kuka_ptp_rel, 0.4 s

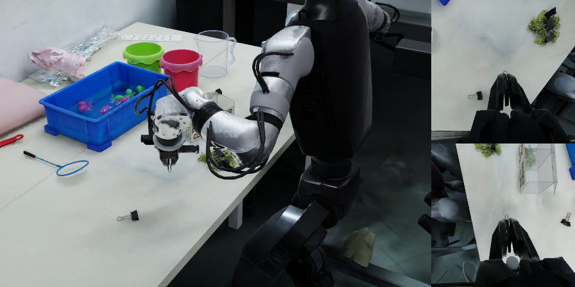R joints 6 -64 -5 -12 11 10 71, 188 -212 86, 13 55 -82, 98 -20 3, 6. L joints -1 58 5 -29 -5 53 -61, 214 215 85, 28 -36 -89, -82 -58 -2, 5. Camera -390 1056 759, 43 -74 -52, -86 -51 0

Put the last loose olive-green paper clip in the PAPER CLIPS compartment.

R: PTP_REL {A1 -22.62, A2 9.94, A3 13.43, A4 -0.08, A5 1.73, A6 16.44, A7 -5.22}
R: GRIP(0.0)
L: PTP_REL {A1 -30.24, A2 -10.04, A3 -23.64, A4 10.73, A5 0.85, A6 -0.96, A7 -1.59}
L: GRIP(0.0)
